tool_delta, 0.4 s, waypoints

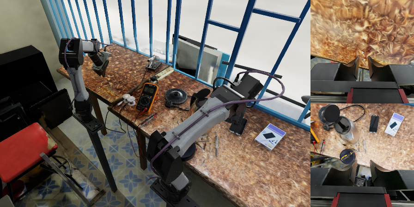R 284 564 496, 30 73 62, 89 1 -45, 43. L -371 773 1085, 16 92 36, 90 1 -44, 29. Camera 853, 0 70 72, 100 0 0

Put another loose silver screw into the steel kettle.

R500500500500500500501 L481495531498499500501
